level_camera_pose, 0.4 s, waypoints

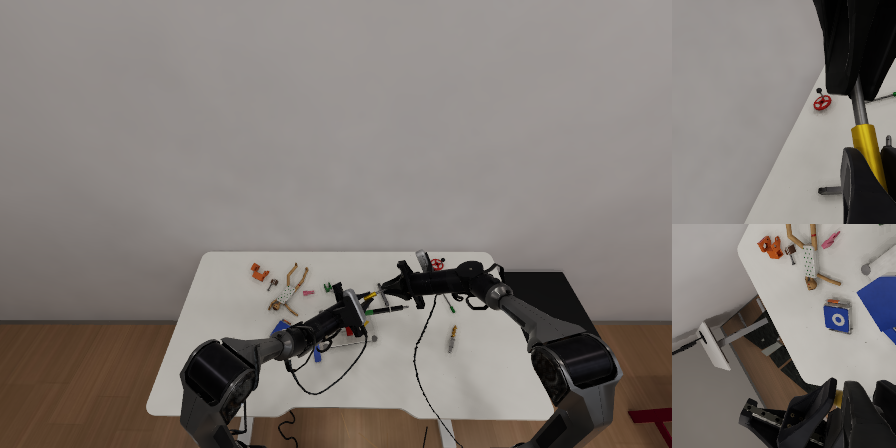R 128 728 416, -81 55 20, 42 79 -45, 10. L 74 745 397, 75 26 61, 42 53 -74, 12. Camera 1019, -1 75 67, 100 2 0
R532682354419555520542579455010 L518686349575526561542553426012

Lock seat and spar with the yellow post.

R534681354419555520542579455024 L518687349575526561541553426000
